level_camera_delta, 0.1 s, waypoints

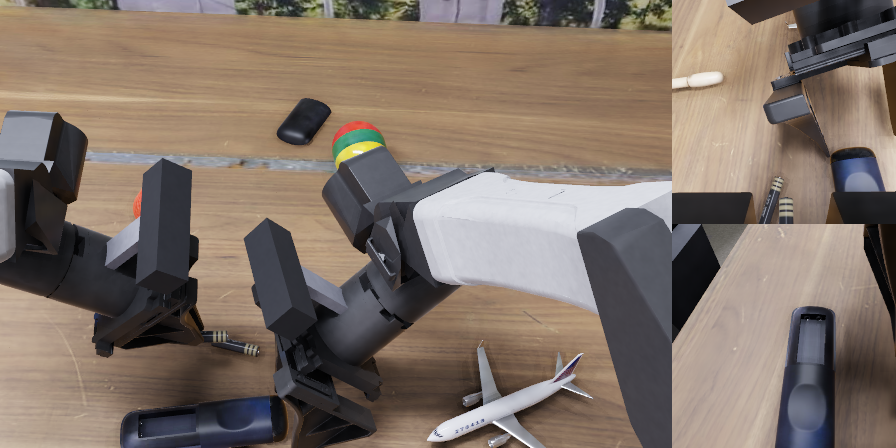R -33 682 406, -71 66 -23, -24 8 97, 62. L -125 643 463, 74 65 16, 5 18 -98, 7. Camera 704, 0 74 67, 100 0 0

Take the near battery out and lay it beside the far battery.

R533444516505511505501 L525495501495499499495
